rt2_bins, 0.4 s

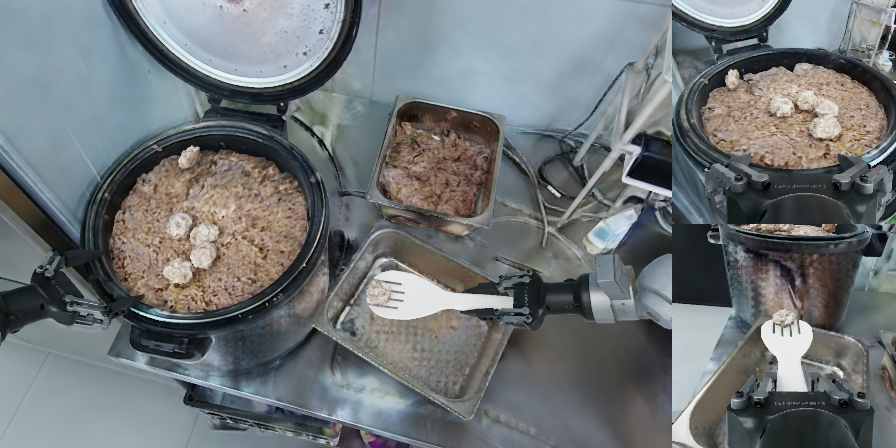R 399 -191 185, 20 80 -56, 97 -24 1, 33. L 418 344 282, 58 -58 -56, -71 -71 0, 102. Camera 95 34 951, 51 -1 -86, -2 -100 0

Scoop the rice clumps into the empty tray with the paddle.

0 131 137 89 100 133 126 255 128 128 128 128 128 128 0
